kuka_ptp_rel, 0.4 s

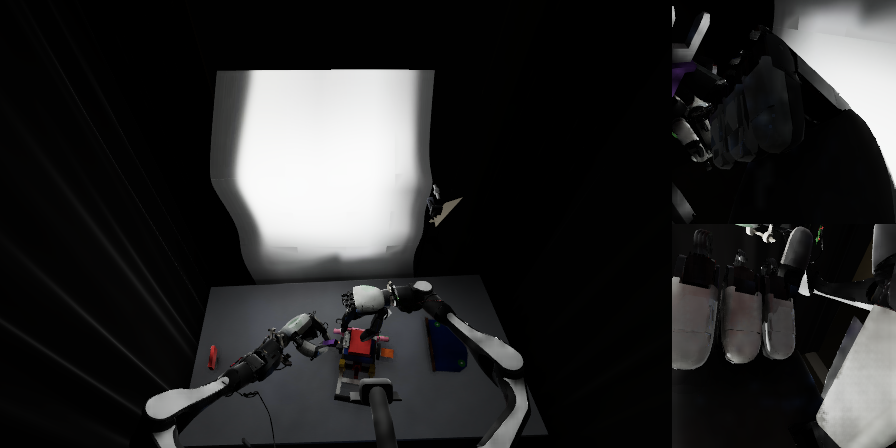R joints -15 -76 93 -73 71 26, 393 0 277, -68 45 -58, -23 -88 -41, 44, tips 29 110 76, 33 40 82, 25 75 10, 40 75 -2, 55 74 -17. L joints 41 -46 52 -2 -31 6, 390 81 215, -24 -97 5, 97 -24 -5, 14, tips 35 -93 67, 34 -52 69, 16 -73 11, 31 -72 -3, 44 -72 -18. Camera -56 55 1193, 70 -2 -71, -4 -100 -2

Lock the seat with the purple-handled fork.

R: PTP_REL {A1 0.21, A2 0.74, A3 -2.31, A4 4.41, A5 -0.66, A6 -2.09}
R: GRIP(28.1)
R: SET_thumb({thumb_x 0.9, thumb_y -6.6, thumb_z -0.9})
R: SET_index({index_x 0.3, index_y 5.8, index_z -1.4})
L: PTP_REL {A1 -2.86, A2 0.63, A3 -2.95, A4 -2.14, A5 0.27, A6 -1.24}
L: GRIP(0.0)
